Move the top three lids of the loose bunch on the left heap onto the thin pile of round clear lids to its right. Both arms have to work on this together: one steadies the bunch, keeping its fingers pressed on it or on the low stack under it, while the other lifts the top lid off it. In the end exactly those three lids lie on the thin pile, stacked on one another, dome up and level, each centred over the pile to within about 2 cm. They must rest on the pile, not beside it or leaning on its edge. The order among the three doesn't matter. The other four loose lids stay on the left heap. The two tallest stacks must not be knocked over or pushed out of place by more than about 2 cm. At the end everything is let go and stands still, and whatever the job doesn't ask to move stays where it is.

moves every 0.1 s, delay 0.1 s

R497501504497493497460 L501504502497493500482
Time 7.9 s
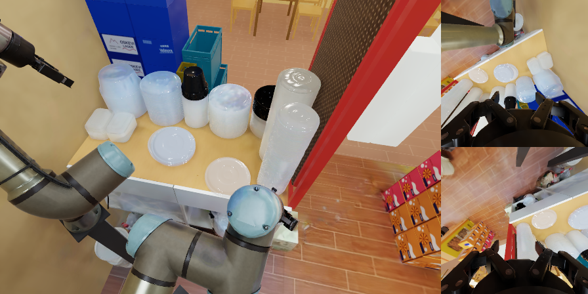C553 R540651312531587539421501561087 L378615402528589537422499562087

R494502508495486494460 L503508504495486500482
R492503511493481491460 L505511505493481499483
R492503511493481491465 L504511505493481499500
R492503511493481491480 L503511505493481499500
R492503511493480492488 L503511506493481500500
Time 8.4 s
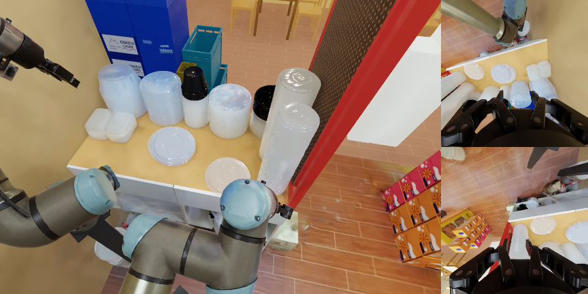C553 R537652316531587539409515539035 L379619404520592535409504541070

R492504511493481492500 L503511506493481500500
R492503512493481491500 L504511506493482499500
R491503512493481491500 L504512506493481499500
R491503511493480491500 L504512506493481499500
R492503510493480492500 L504512506493481500500
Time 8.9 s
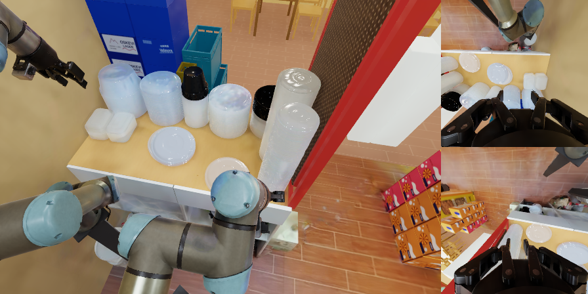C553 R533653321531586539405530508035 L381624406511595529401508511070

R492504511493481491500 L504511506493482500500
R492503512493481491500 L504511505493481500500
R491503512493481491500 L504511505493481499500
R492503511492481492500 L504510506493481499500
R492503511493481492500 L504510506493482499500
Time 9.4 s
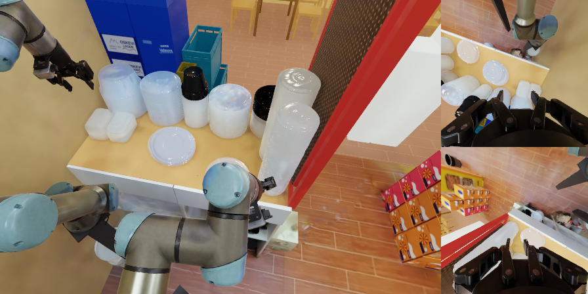C553 R530654326531587539412542476035 L383629408505598521402509481070

R495502507495488494500 L503507504495488500500
R495501507496489495500 L502506503496489500500
R495502506496489495500 L502506503496489500500
R495502507496487494500 L503507503495488500500
R495501507496488495500 L503507503496489500500
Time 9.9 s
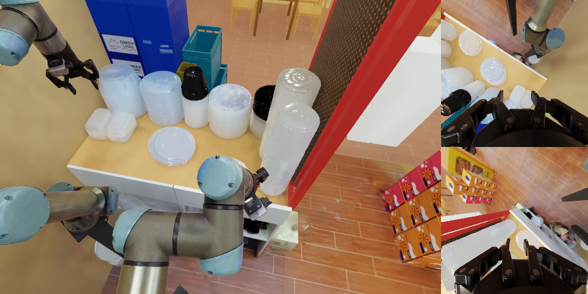C553 R527655329531587539424547456035 L384633410501599514408507461070

R496501506496490495500 L503506503496490500500
R495501507496490496500 L502505503497490499500
R495501506497491496500 L502505503496491499500
R497502505497491496500 L502504502497492500500
R497501505497492497500 L502505503497492500500
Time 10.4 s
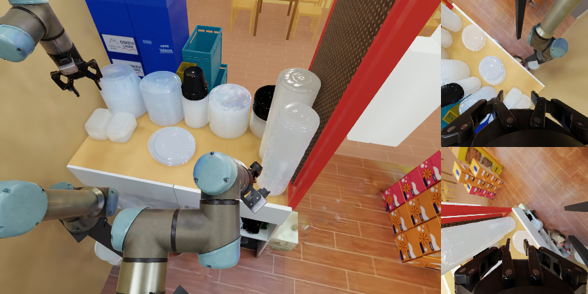C553 R525656332531587539436549442035 L385635411500600508416505446070

R497502504497493497500 L501504502498493500500
R497501504498494497500 L501503502498494500500
R497500503498494497500 L501503501498495500500
R498500503499495498500 L502503502498495500500
R498500503499496498500 L501502502498496500500
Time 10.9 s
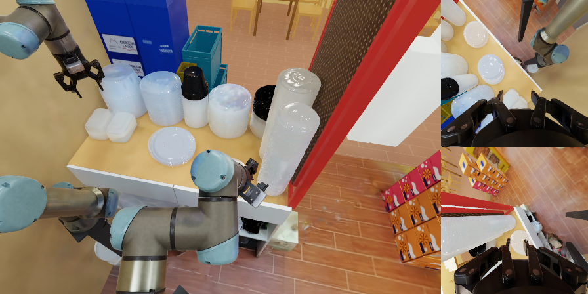C553 R524656333531587539443550435035 L385636412500600506420503440070

R498501503499496499500 L501502502498497500500
R498501502498496498500 L501502501499497500500
R498501502498496498500 L501502501499496499500
R498500502499496498500 L501503501499496499500
R499500502499496498500 L501502501498496500500
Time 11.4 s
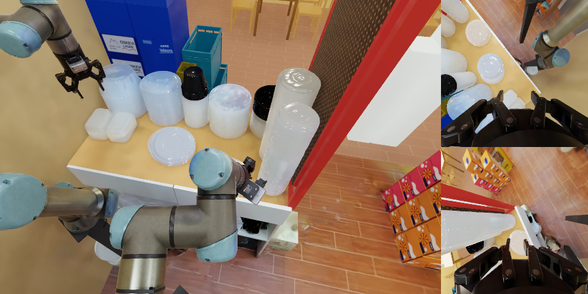C553 R523657334531587539449550430035 L386637412500600503424502435070

R499500502499496499500 L501502501498496500500
R498500503499497499500 L501502501498496500500
R498500503499496498500 L501502502499497500500
R498500503499496498500 L501503502499497500500
R498500502498496498500 L501503502498496500500
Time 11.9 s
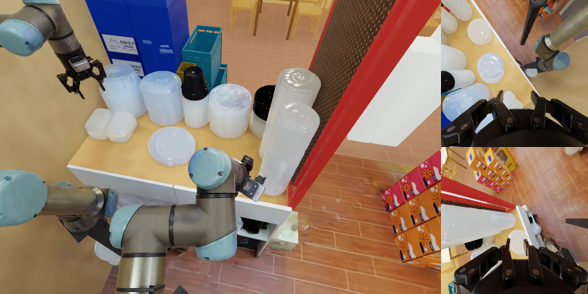C553 R523657335531586539454550427035 L386638413500600501428501430070

L501501501499497500500
hold
hold
hold
hold
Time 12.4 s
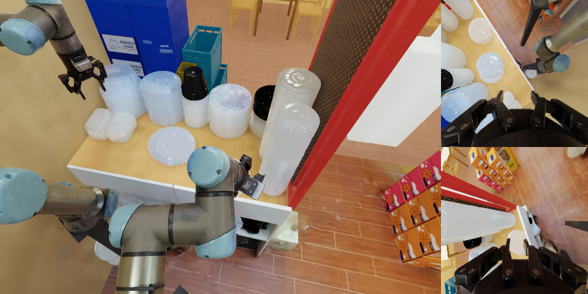C553 R522657335531587539455549425035 L386639413500600500430500429070

L501503505
L505512517
L511527534
L517543549
L523558559
L529571562499499500500
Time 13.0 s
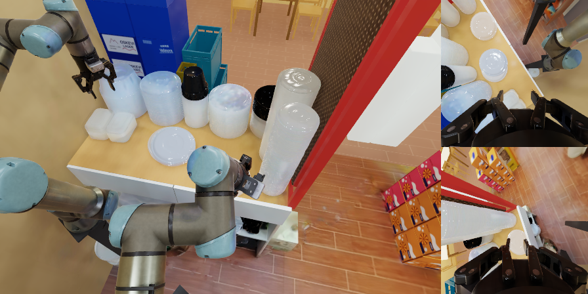C553 R522657335531587539455549425035 L393655432500600501430500429070

L535582561
L539591555499498500500
L541596546
L540597535
L538593524
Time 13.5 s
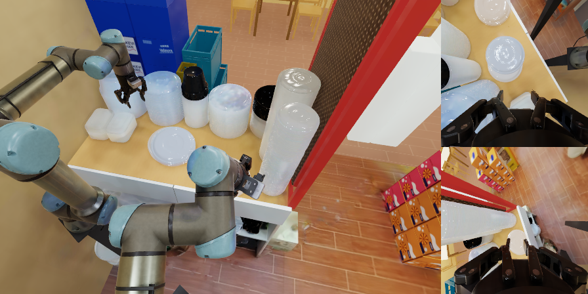C553 R522657335531587539455549425035 L410695454500600500431500428070

L534585515500499500500
L528573507
L520556502
L512535499
L505516498
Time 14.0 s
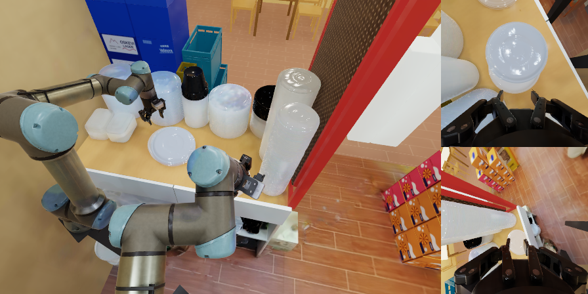C553 R522657335531587539455549425035 L420721457500600500432500427070

L501505499
L500502499
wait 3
R499501504500499500500
R495503513501497501500
R489505526501494502500
R482509540501491504500
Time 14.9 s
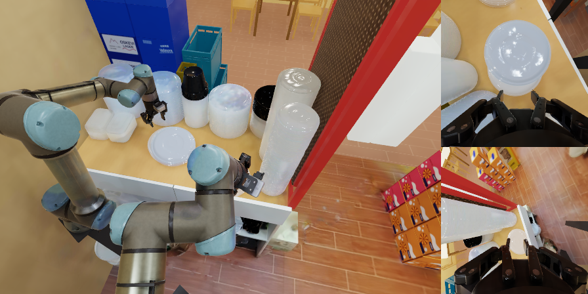C553 R521658339529587541457550424035 L420722457500600500432500427070

R476513552501488505500
R471517564503485506500
R466521571504483506500
R462525578505481506500
R458530581505479506500
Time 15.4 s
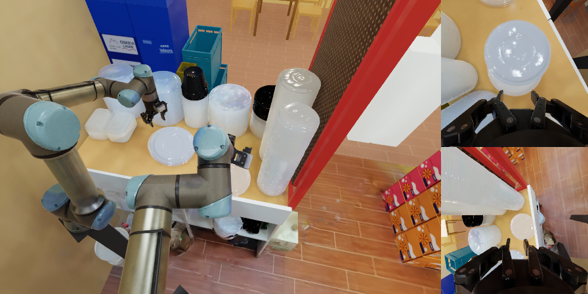C553 R507666367511587549472550418035 L420722457500600500432500427070

R455535584506477505500
R452539582508475505500
R450543579509475505500
R450547573510474505500
R451551567511474504500
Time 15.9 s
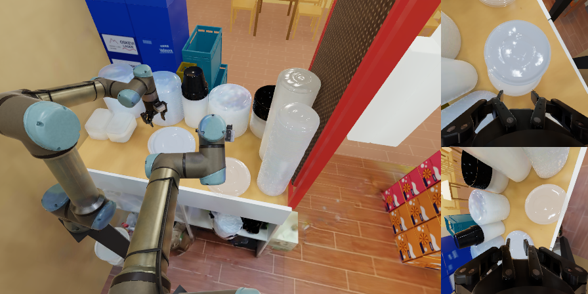C553 R485683403484580558499559419035 L420722457500600500432500427070

R452553558513474503500
R454554549514475503500
R456554539514476503500
R459553530513477502500
R463551521513479501500
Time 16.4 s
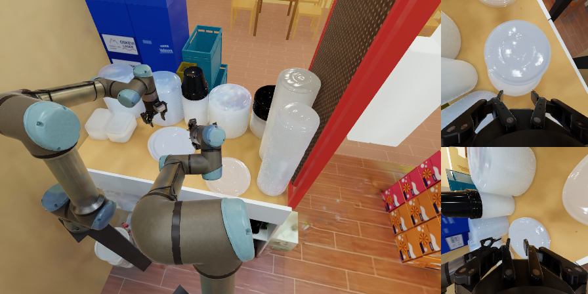C553 R465707425457566562524574438035 L420722457500600500432500427070

R467547513513481501500
R471543507512483501500
R476537502511485501500
R481530499509488501500
R487523498507491501500
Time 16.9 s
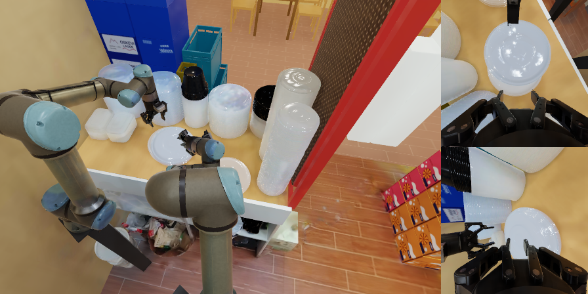C553 R452726428440554559536584460035 L420722456500600500432500427070

R493514498504495500500
R497506499
hold
hold
hold
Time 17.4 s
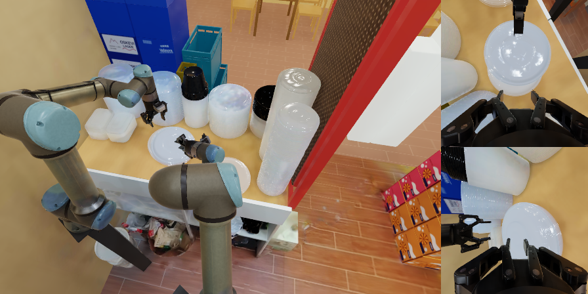C553 R450729427437552558538586465035 L420722456500600500432500427070

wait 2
R500501500
R500502500
R500502500
hold
R500501500
R500502500
R500502500
R500502500
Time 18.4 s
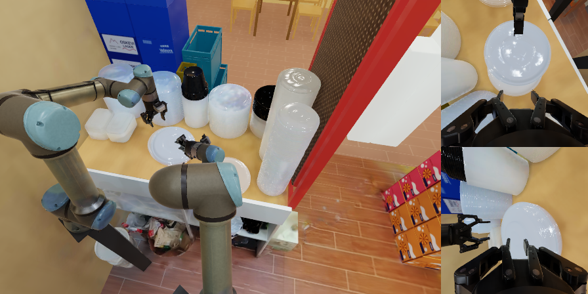C553 R450730427437552558538586465035 L420722457500600500432500427070

hold
R500502500
hold
R500502500
hold
R500502501
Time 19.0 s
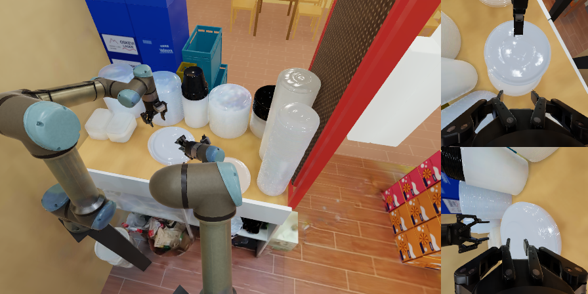C553 R450731427437552558538586465035 L420722457500600500432500427070

hold
R500501501
hold
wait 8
R504498496 L499506500
R508497492 L499512500
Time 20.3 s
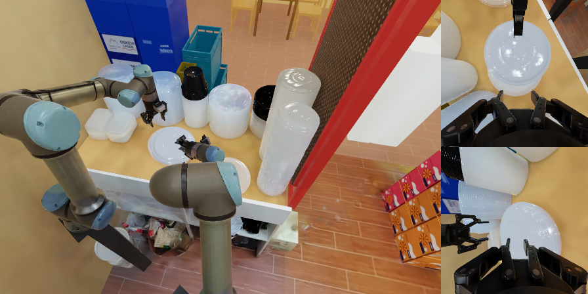C553 R451731427437552558538586465035 L420723456500600500432500427070

R511497488 L498516500
R511498489 L498516501
R511500489 L498516501
R512501489 L498517501
R512501488 L498516500
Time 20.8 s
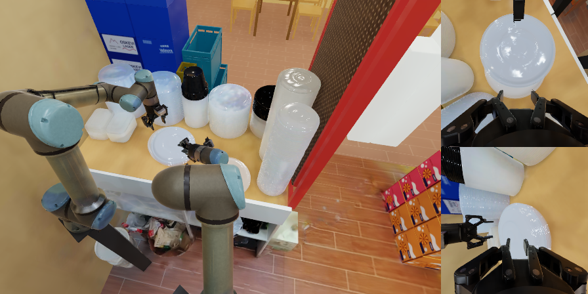C553 R455732423437552558538585465035 L419729457500600500432500427070

R512501489 L498516500
R511501489 L498516500
R511501489 L498517501
R511502489 L498516500
R510503490 L499515500
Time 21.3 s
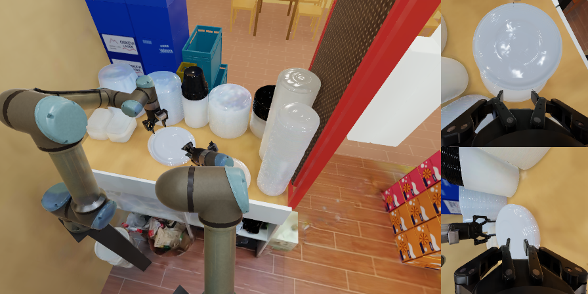C553 R460733418437552558538585465035 L419737457500600500432500427070

R507502493 L499510500
R505504495 L500510500
R504506496 L500510500
R504507496 L500511499
R504508496 L502508498
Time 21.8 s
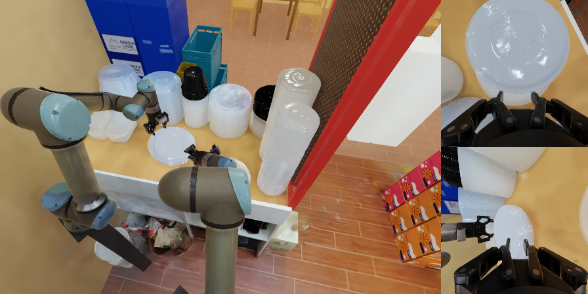C553 R463735416437552558538586465035 L419742456500600500432500427070

R503508496 L503505497
R503508496 L504504497
R502507497 L503504497
R501506499 L502503498
R499505501 L501501499
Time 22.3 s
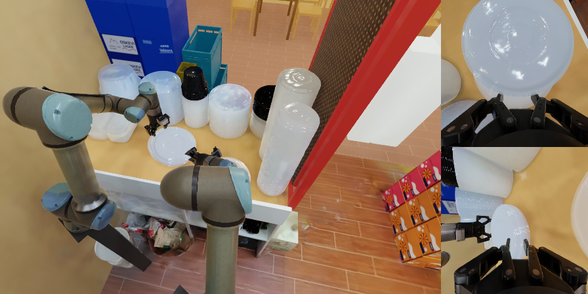C553 R463738415437552558538586465035 L420744455500600500432500427070

R498503501
R497501502
R497500502
R497500503
R498500503
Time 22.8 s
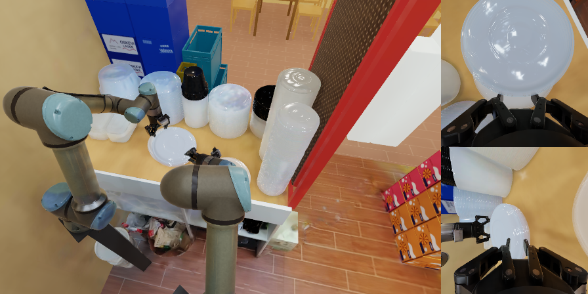C553 R462739416437552558538586465035 L420744455500600500432500427070

R498500502
R498499502
R497499502
R498499502
R498500502
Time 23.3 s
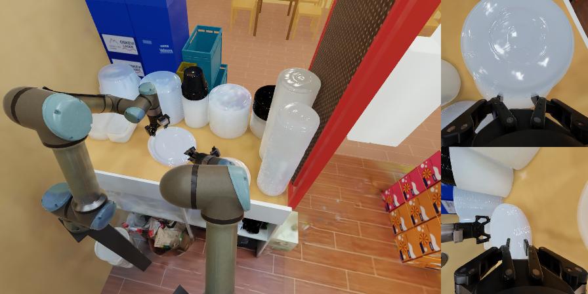C553 R462739417437552558538586465035 L420744455500600500432500427070

R498500502
R497500502
R498500501
R498500501
R498499501
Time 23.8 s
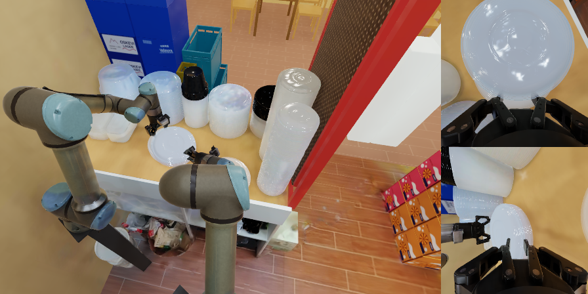C553 R461739417437552558538585465035 L420744455500600500432500427070

R497499502
R497499502
R497499502
R497499501
R497499501
R497499500
R497499500
R498499500 L502501499
R498499500 L502501499
R498498500 L502501499
R498498500 L501500498
R498496500 L501500498
R498493499 L501500498
R499491499 L501500498
R498490500 L501500499
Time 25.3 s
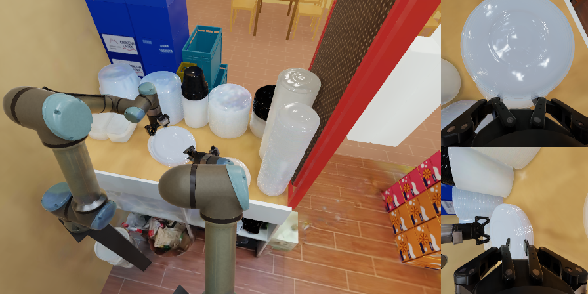C553 R461738418438552558538585464035 L420743456500600500432500427070

R498491500 L500500500
R497491501 L500499500
R497493501
R496495501 L500499500499500499500
R496495502 L499499501498500498500
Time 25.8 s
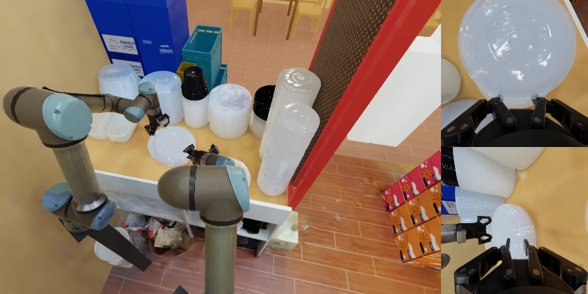C553 R460736418438552558538585464035 L419743456500600500432500427070

R495495503 L499499501497500497500
R496495503 L499500501497500497500
R496496503 L499500501498500498500
R496496502
R497496503 L499500501498500498500
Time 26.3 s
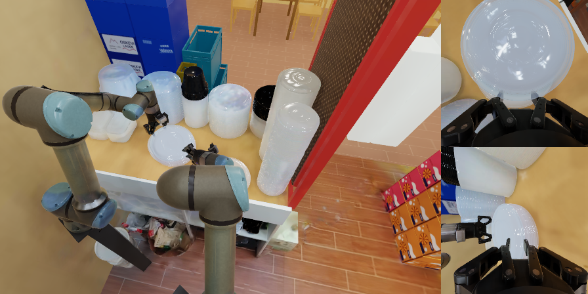C553 R459735419438552558538585464035 L418743457503600497432500427070

R496497502
R496496503 L499500501498500498500
R496497502 L499501500499500499500
R496497502 L499501500498500498500
R497497502 L499501500498500498500
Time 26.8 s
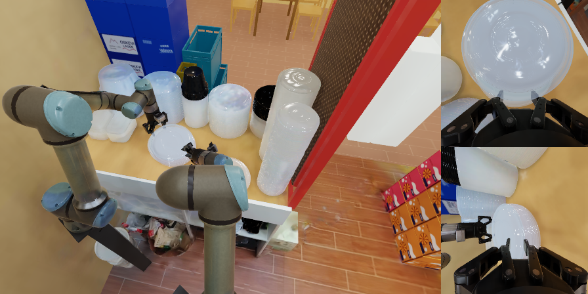C553 R458735420437552558538585465035 L418743457506600495432500427070

R496497502 L499501500498500498500
R497498502 L499500501498500498500
R497498501 L501501500497500497500
R498498501 L502501499496500496500
R498499501 L501501499497500497500
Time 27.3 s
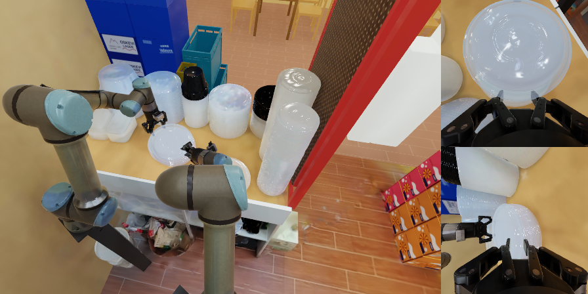C553 R458735420437552558538585465035 L418743458509599491432500427070

R498499500 L501501499
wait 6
L501502499
R499500499 L501503499
L501503499
R500500499 L501502498
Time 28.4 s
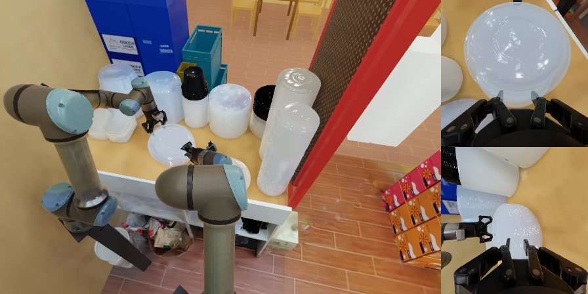C553 R458735420437552558538586465035 L418743458510599490432500427070

R501500498 L501502498
R501501498 L501502499
R502501497 L500502499
R502500498
R502500498
R501501499
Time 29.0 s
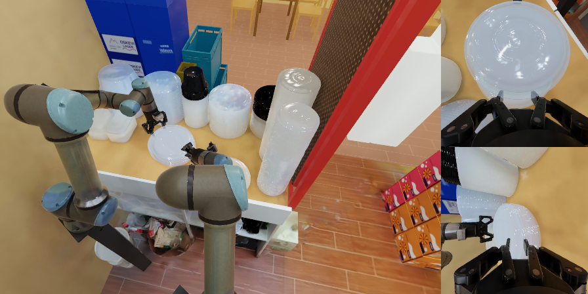C553 R458735420437552558538586465035 L418744457511599490432500427070

R500502499 L500501501
R500503499
R500502499
L500501500
R499501500
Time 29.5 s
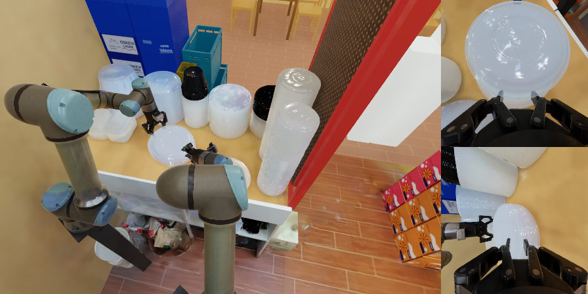C553 R458736420437552558538586465035 L418744457511599490432500427070

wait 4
L500501500
L500501500
L500501500
L500501500
hold
L500502500
hold
hold
L500501500
hold
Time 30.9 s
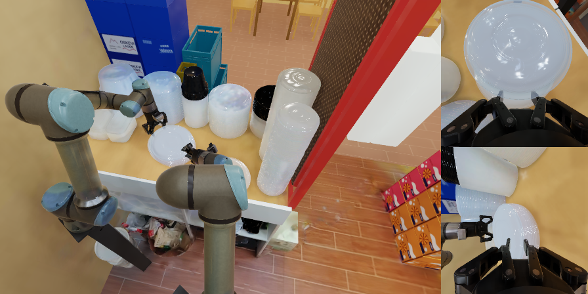C553 R458736420437552558538586465035 L418745457511599490432500427070

L500502500
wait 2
L500501500
L500502500
hold
L500500500
hold
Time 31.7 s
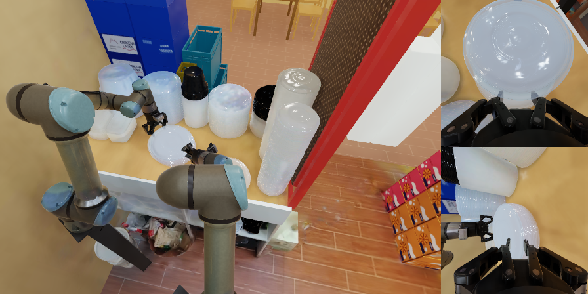C553 R458736420437552558538586465035 L418746458511599490432500427070

hold
hold
L500501500
L500502500
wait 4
R498499502
R496498504
R495495505
R497494503
R499490502502500503500
R499486501505500505500
R500483501507500508500
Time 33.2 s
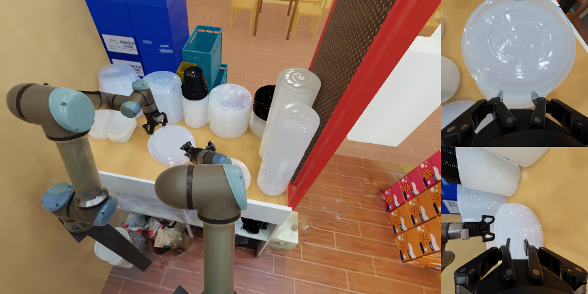C553 R457733421436549559536587467035 L418746458511599490432500427070

R500483500508500508500
R501481500508500509500
R500480500508500509500
R500481501508500509500
R500482501508500508500
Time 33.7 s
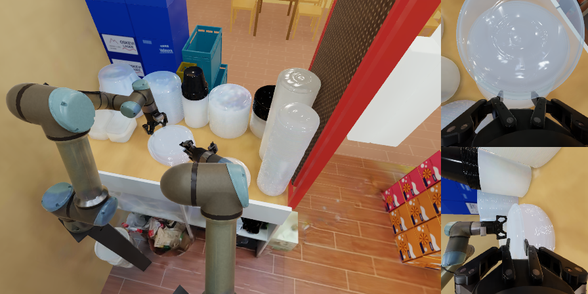C553 R457725421430532564523595478035 L418746458511599490432500427070

R500489501505500505482
R500495500502500502482
R500500500500500500483
hold
hold
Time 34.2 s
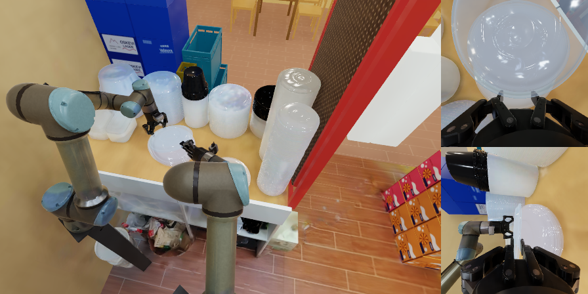C553 R456722421429526566519597482017 L418746458511599490432500427070

hold
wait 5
R500499500500500500483
R500499500500500500483
R500499500500500500483
hold
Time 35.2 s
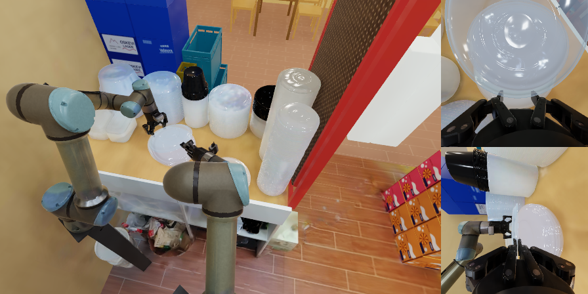C553 R456722421429526566519596482004 L418746458511599490432500427070

hold
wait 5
R500495500501500501496
R500489500502500503496
R501483500503500503496
R501482500503500503496
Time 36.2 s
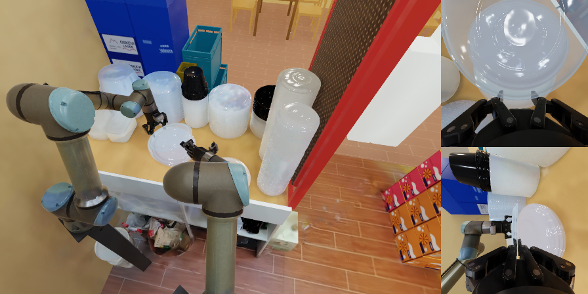C553 R457718421429523566517597484005 L418746458511599490432500427070

R503479497
R504475495
R503474489501507500495
R500478485500513500495
R496480481500519501495
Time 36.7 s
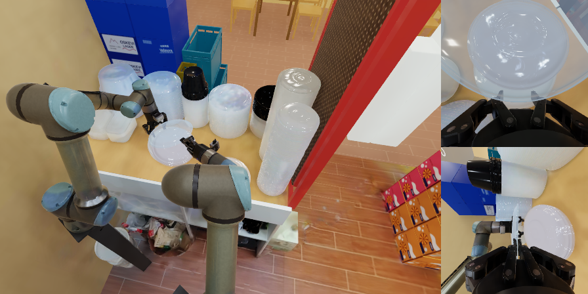C553 R458709418434521572515598484005 L418746458511599490432500427070

R495480481500519501495
R496487487500513500495
R498494494500506500495
hold
hold
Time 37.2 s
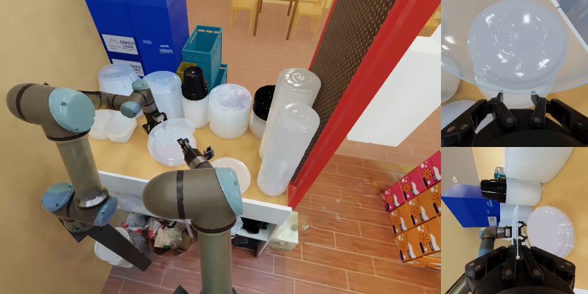C553 R457704413447521582511598482005 L418746458511599490432500427070

hold
hold
hold
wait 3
R510503498
R535510491500502500495
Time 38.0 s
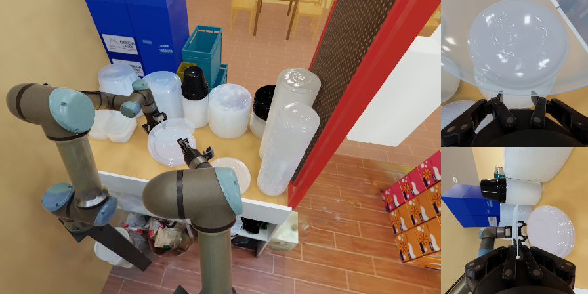C553 R457704413447521582511598482005 L418746458511599490432500427070

R570519479500505500495
R598526464500508500495
R613529448500510500495
R614529434501511500495
R604527426501511500495
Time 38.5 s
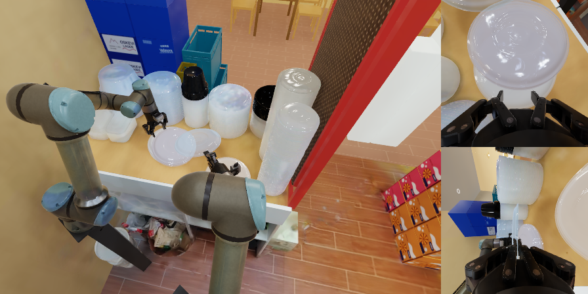C553 R498715396457521588508598481005 L418746458511599490432500427070

R586522427501509501495
R564516437501507501495
R539510457501505501495
R517505480
R504501495
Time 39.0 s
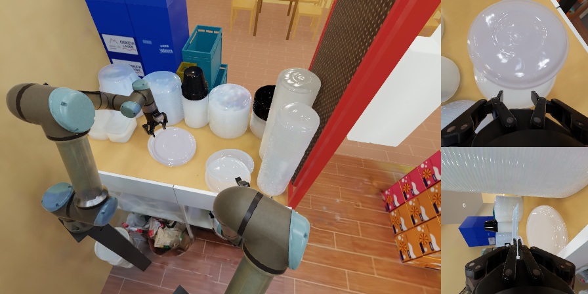C553 R525722372466519592505598482005 L418746458511599490432500427070

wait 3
R500505500
R500510499501500500495
R500514499502500500495
R501515499
R501515499502500501495
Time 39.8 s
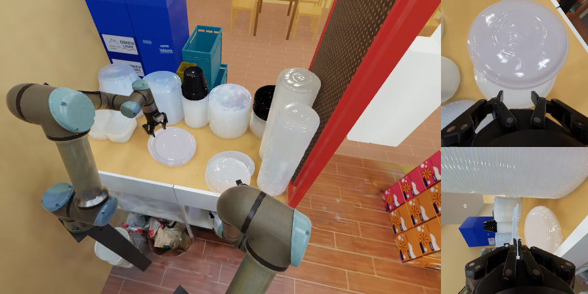C553 R525727372466517593505598483005 L418746458511599490432500427070

R501515499
R500514499502500501495
R501514499502500500495
R501515499503500501495
R501515499
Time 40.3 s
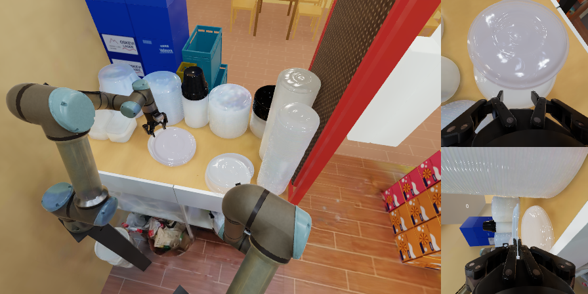C553 R525733371466514593504599487005 L418746458511599490432500427070

R500512500
R500509500
R501508500
R501508500
R501508500501500500495
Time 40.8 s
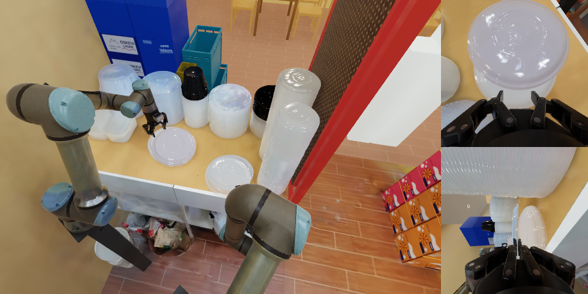C553 R525737371466513593503599487005 L418746458511599490432500427070

R500507500
R500507500499500499514
R499505501497500498509
R500509501493500496517
R500511500490500495507
